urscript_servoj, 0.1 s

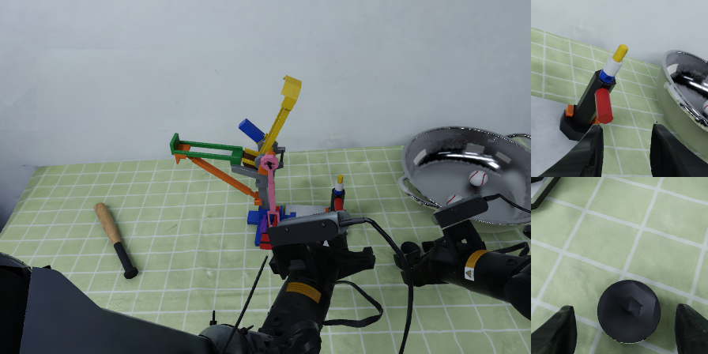R joints 8 97 -22 -23 -26 11, 324 -215 33, 64 26 -72, 36 -93 -1, 51. L joints -68 110 -48 -55 -56 -3, 307 -59 140, 89 -39 -24, -25 -85 46, 25. Camera 13 14 547, 71 4 -70, 0 -100 -7
servoj([0.1311, 1.6975, -0.3891, -0.3982, -0.4511, 0.1984]) # right
rq_move(125) # right
servoj([-1.1861, 1.9160, -0.8448, -0.9650, -0.9756, -0.0439]) # left
rq_move(191) # left

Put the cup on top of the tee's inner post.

servoj([0.1373, 1.7229, -0.4098, -0.3602, -0.4698, 0.1666]) # right
rq_move(127) # right
rq_move(190) # left
